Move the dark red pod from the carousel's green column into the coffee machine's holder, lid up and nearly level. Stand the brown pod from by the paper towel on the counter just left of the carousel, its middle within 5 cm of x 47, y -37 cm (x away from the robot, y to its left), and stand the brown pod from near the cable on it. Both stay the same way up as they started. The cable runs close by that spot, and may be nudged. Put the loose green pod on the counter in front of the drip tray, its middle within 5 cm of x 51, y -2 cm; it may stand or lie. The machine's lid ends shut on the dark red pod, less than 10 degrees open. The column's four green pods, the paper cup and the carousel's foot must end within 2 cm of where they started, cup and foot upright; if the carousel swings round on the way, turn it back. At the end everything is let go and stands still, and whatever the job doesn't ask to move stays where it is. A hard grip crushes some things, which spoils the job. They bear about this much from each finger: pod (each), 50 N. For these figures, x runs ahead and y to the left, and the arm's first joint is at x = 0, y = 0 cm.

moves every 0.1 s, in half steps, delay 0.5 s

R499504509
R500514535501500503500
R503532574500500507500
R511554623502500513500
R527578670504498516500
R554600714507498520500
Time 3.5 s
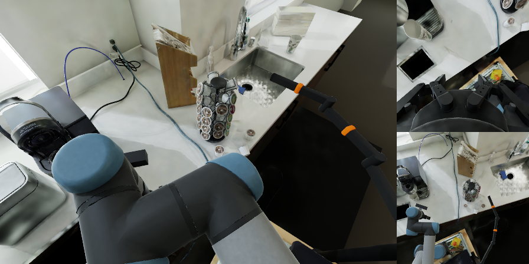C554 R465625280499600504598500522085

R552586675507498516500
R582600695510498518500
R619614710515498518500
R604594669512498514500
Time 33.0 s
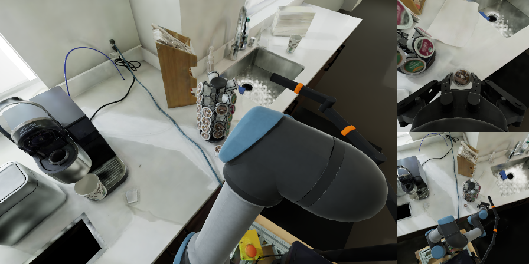C554 R567691388488586549597500525047

R495460492
R477436468
R462414447
R445400421
R430392403
R421388390
R414388382
R433414409
R435420413
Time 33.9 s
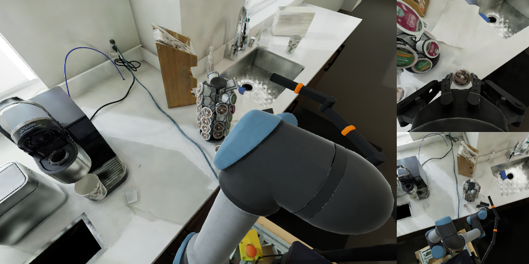C554 R565684384487587548597500526047

R438424417
R445432428
R452440436
R466456456
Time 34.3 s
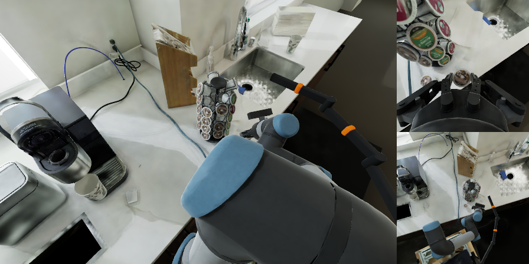C554 R557672372487587548597500525047

R477472472
R486482485
R491488492
R495492497
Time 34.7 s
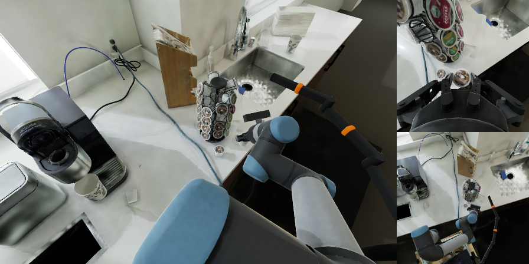C554 R549663361487587548597500525047

R497494498
R497496498
hold
hold
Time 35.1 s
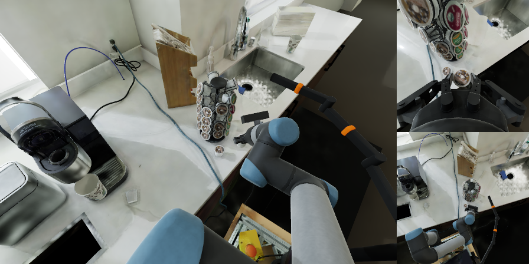C554 R547660358487587548597500525047

hold
hold
hold
R487506506
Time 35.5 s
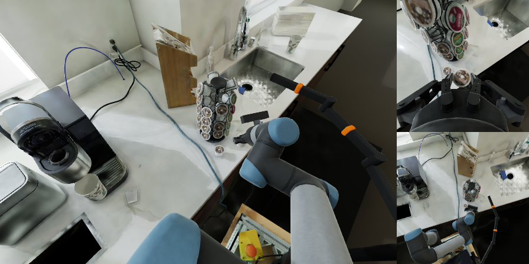C554 R546659358487587549597500525047

R450524517497500501490
R396550531
R333578538496500500490
R276598537
R310582527
R287588513
R281586496
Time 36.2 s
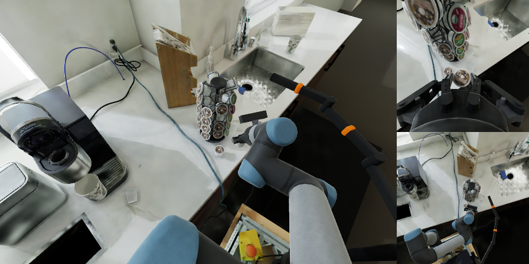C554 R544660358488587548597500525047

R284584483502500501490
R318570478
R374550481
R424532487
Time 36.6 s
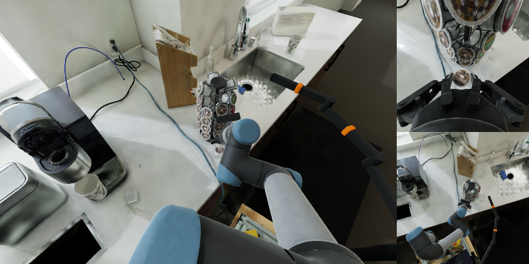C554 R519671363488587547597500525047

R460518493
R481510496
R492506498
R497506498
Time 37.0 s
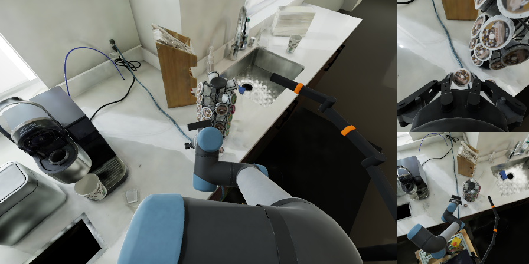C554 R497679362488587547597500525047

R500504500
hold
hold
hold
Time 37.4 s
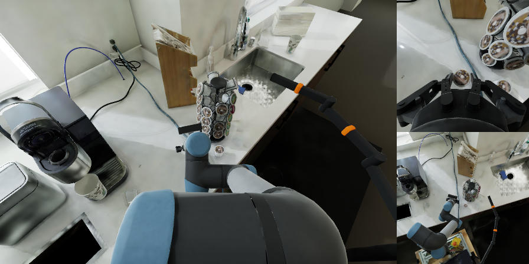C554 R490681361487587548597500526047

hold
hold
R496504511
R492508521
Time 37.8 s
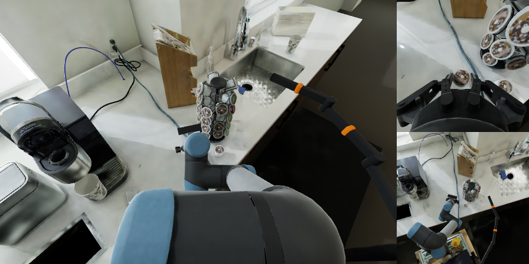C554 R490682360487587548597500526047

R487510530
R484512535
R483512536
R484510535
R485510533
R486508531
R486508527
